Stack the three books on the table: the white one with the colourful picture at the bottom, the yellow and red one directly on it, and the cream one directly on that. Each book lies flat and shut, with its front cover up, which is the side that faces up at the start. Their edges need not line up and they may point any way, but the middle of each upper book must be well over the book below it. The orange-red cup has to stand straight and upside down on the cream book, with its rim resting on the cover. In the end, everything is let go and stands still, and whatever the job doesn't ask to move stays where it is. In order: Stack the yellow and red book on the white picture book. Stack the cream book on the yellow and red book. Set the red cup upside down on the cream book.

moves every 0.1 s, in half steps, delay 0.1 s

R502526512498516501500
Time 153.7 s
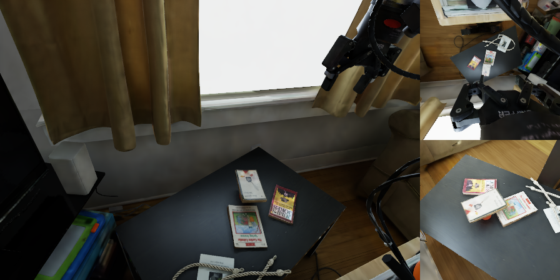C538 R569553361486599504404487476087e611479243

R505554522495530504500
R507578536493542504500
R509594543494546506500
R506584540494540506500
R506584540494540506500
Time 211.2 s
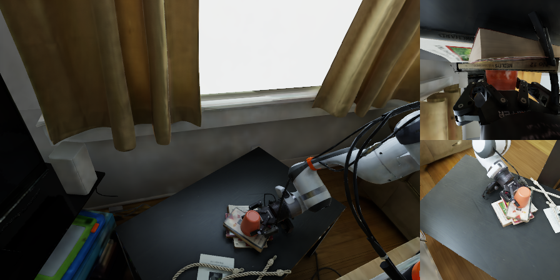C538 R541703370409529470531499405071e636578346

R494508514506502492490
R495508512506502492490
R495508512506502492490
R497508509504502493490
R499508504505500494490
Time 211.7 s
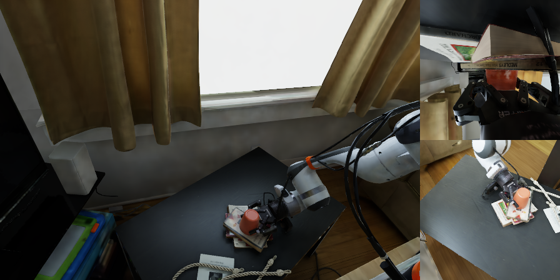C538 R540703371409530471531499405071e636578347

R501508502503500495490
R502508501
R502508499
R504508499
R504506499503500495516
R504504499503500495516
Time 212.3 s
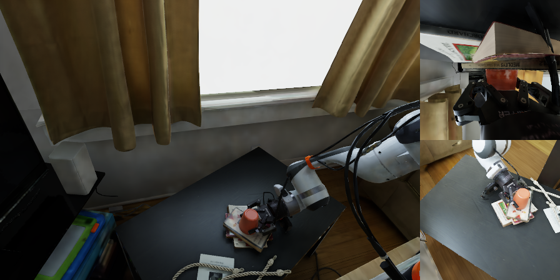C538 R540703372409531471530500405071e636577347

R504502499503500495516
R501494498501500498511
R514478498
R527466500
R541456504
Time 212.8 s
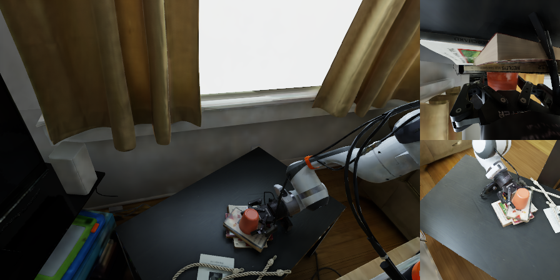C538 R540704373410534472529500404087e636577347

R552448505e545458488
R564432504e554448484
R570418504497496505500
R573404505496496507500
R573398505496496507500
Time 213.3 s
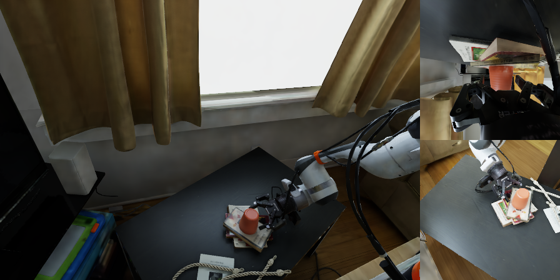C538 R550700377410536473529501404087e641572345

R551416497495496506500
R528436487495496506500e531456486
R508456479495494506500e520474490
R497466476496496507500
R495470478496496507500
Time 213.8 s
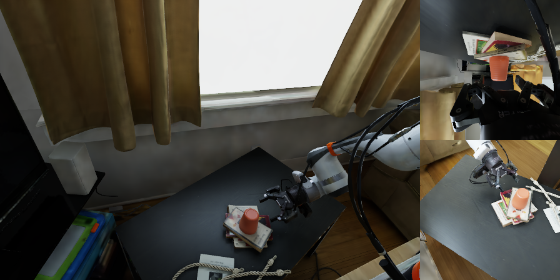C538 R558692380411536473529501404087e646565344

R497472484496498507500
R501474489498498507500
R505480494
R506486498
R504494499
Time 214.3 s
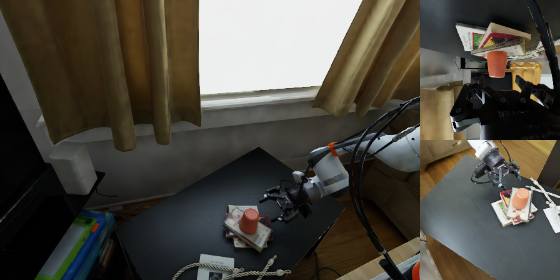C538 R557689377410533472530500405087e648564343

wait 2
R498504499
R498504501
R499504502
R499504502
R499504502
R499504502
R499504502
R499504502
R501504502
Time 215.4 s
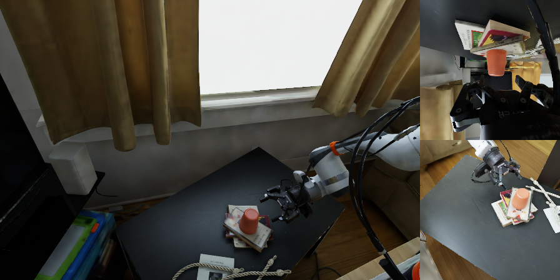C538 R557688377410532471530500405087e648563343

R501504504
R501504504
R501504504
R501504502
R501504502
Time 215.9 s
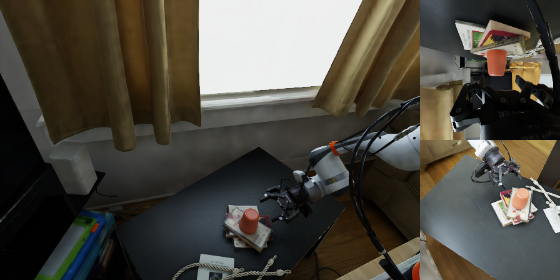C538 R558688377410532471531500405087e648563343

hold
hold
hold
hold
hold
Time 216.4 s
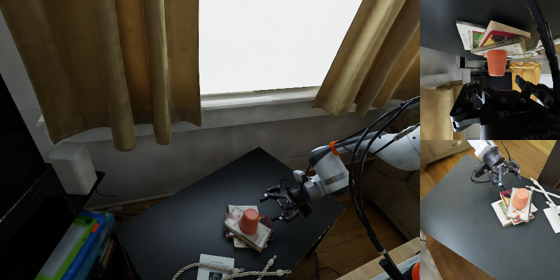C538 R558688378410533471531500405087e648563343

hold
hold
hold
hold
hold
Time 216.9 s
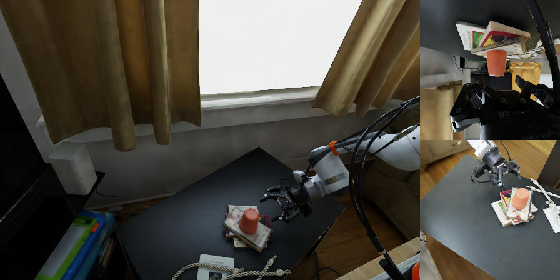C538 R558688377410533471531500405087e648563343

done
